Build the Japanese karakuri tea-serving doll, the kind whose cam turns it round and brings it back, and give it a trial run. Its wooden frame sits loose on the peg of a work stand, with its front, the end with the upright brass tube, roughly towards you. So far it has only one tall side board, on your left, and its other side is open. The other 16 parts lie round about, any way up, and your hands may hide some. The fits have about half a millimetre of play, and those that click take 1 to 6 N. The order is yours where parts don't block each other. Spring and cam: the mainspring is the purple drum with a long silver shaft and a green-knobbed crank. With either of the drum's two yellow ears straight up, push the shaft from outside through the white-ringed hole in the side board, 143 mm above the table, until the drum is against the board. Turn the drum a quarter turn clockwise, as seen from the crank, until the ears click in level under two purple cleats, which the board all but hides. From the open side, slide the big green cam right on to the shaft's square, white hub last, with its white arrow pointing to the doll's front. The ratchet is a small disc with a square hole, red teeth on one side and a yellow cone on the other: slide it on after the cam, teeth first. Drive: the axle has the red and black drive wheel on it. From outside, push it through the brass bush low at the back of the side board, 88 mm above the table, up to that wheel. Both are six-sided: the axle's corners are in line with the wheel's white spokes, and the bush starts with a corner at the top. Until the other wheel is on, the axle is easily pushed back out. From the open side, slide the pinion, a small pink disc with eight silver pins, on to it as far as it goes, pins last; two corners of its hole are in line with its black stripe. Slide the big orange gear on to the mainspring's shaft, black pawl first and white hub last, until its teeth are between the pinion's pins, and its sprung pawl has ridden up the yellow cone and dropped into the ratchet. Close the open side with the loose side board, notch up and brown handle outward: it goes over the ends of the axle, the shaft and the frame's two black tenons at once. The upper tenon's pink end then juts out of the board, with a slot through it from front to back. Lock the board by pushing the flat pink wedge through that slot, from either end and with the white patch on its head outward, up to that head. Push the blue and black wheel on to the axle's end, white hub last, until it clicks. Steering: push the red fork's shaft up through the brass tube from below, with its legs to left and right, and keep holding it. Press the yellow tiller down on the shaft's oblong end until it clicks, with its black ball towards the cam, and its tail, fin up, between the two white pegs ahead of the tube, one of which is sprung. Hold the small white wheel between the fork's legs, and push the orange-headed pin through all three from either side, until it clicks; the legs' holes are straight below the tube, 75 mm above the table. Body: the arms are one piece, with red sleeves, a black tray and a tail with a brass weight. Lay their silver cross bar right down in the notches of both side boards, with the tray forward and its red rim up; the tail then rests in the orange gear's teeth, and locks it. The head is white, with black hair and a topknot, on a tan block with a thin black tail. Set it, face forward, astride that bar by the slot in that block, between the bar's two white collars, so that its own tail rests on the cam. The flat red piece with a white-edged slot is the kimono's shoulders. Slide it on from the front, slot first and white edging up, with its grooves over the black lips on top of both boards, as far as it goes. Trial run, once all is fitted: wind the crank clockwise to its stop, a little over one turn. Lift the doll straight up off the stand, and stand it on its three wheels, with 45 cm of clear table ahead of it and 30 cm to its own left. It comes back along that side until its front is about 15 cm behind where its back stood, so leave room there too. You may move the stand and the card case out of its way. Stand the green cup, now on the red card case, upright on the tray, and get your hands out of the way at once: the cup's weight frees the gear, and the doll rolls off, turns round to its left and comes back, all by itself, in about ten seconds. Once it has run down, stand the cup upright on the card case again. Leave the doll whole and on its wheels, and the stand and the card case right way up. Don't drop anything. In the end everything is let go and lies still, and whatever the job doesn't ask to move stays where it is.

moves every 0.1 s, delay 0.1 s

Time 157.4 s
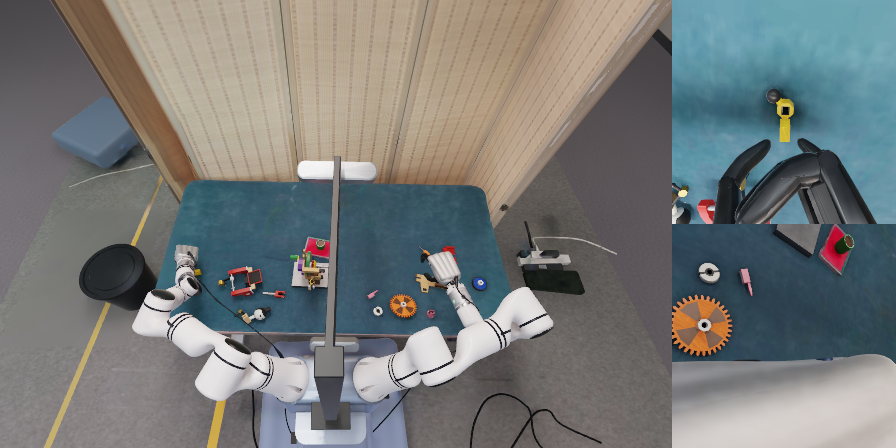C557 R584776376443577527477453585035e620700308 L366814394518598496481508598027e395716318

L502508501
L504514501501499500500
L504515499
L502513498
L501511499
L502510499
